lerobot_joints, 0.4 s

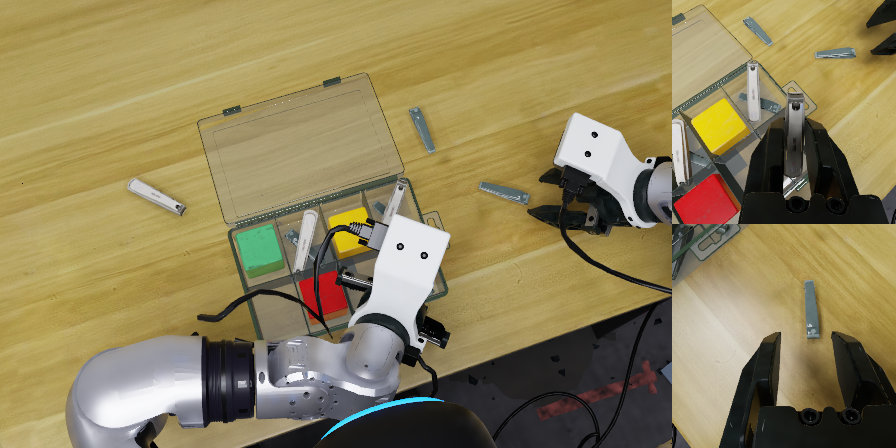R joints -29 -75 14 10 37 26 59, 300 -243 51, 40 53 -75, 78 -62 -1, 34. L joints -93 32 -82 -27 -112 10 66, 264 -90 100, 62 -49 -62, -62 -79 0, 13. Camera 85 38 918, 27 -8 -96, -27 -96 0
{"right_j1.pos": -28.7, "right_j2.pos": -74.7, "right_j3.pos": 14.2, "right_j4.pos": 10.3, "right_j5.pos": 37.0, "right_j6.pos": 26.2, "right_j7.pos": 58.8, "right_grip.pos": 41, "left_j1.pos": -92.9, "left_j2.pos": 31.5, "left_j3.pos": -81.5, "left_j4.pos": -26.6, "left_j5.pos": -111.5, "left_j6.pos": 10.0, "left_j7.pos": 66.0, "left_grip.pos": 16}

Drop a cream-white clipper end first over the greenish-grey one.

{"right_j1.pos": -31.6, "right_j2.pos": -73.9, "right_j3.pos": 15.4, "right_j4.pos": 15.1, "right_j5.pos": 34.9, "right_j6.pos": 23.4, "right_j7.pos": 62.1, "right_grip.pos": 42, "left_j1.pos": -90.0, "left_j2.pos": 24.7, "left_j3.pos": -80.1, "left_j4.pos": -23.3, "left_j5.pos": -108.1, "left_j6.pos": 7.6, "left_j7.pos": 74.3, "left_grip.pos": 0}
